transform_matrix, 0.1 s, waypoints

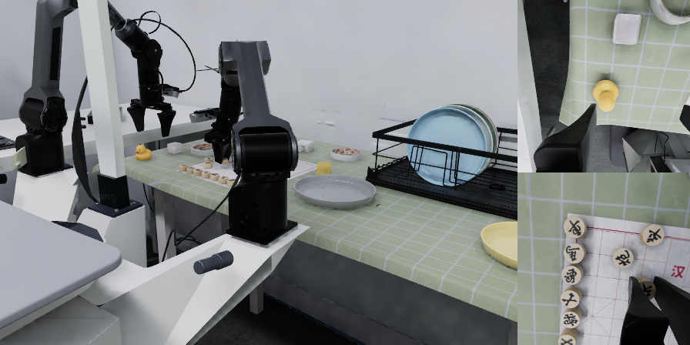R 373 90 30, -1 21 -98, 100 -3 -1, 23. L 324 301 91, 0 0 -100, -4 -100 0, 99. Camera -567 -676 372, 79 54 -30, 57 -82 0
right matrix: 0.032 0.999 -0.006 0.373 0.976 -0.030 0.214 0.090 0.213 -0.013 -0.977 0.030; gripper: 0.023
left matrix: 0.999 -0.035 0.000 0.324 -0.035 -0.999 0.003 0.301 -0.001 -0.003 -1.000 0.091; gripper: 0.099

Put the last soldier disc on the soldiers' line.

right matrix: 0.033 0.999 0.008 0.375 0.975 -0.034 0.219 0.089 0.219 0.000 -0.976 0.027; gripper: 0.016
left matrix: 0.999 -0.037 -0.007 0.324 -0.037 -0.999 -0.001 0.301 -0.007 0.001 -1.000 0.090
